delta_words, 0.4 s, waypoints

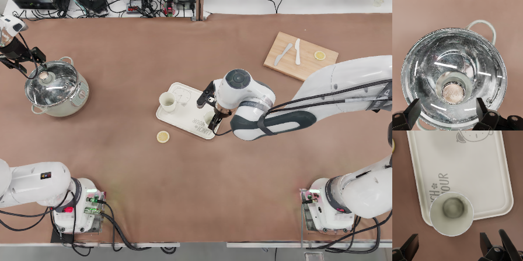R 85 926 394, -9 99 6, 54 -1 84, 84. L -676 814 575, 0 100 0, 97 0 25, 75. Camera 1048, -1 94 35, 100 1 0

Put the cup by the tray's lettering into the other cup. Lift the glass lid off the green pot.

R left 5 down 27 away 3 tipaway 0 open 1 L right 4 down 30 near 1 close 1
